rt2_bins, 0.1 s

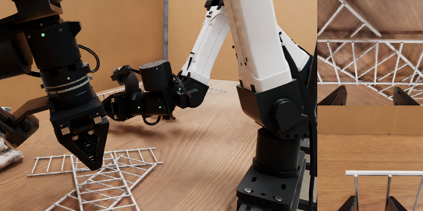R 446 129 54, 99 2 -15, 2 -100 0, 27. L 233 409 65, -12 -22 -97, 77 -63 5, 42. Camera -53 709 243, 49 -84 -24, -87 -50 0

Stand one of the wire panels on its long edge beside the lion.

0 128 128 128 128 127 128 215 128 128 128 128 128 128 138
